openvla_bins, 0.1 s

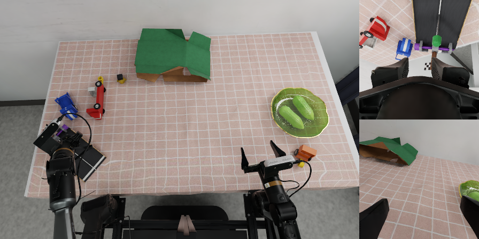R 282 102 782, -15 -80 59, 96 -26 -11, 100. L -404 85 763, -41 -19 89, -64 75 -13, 35. Camera 915, -2 -37 -93

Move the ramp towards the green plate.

128 128 128 128 128 128 255 126 129 130 124 127 127 92
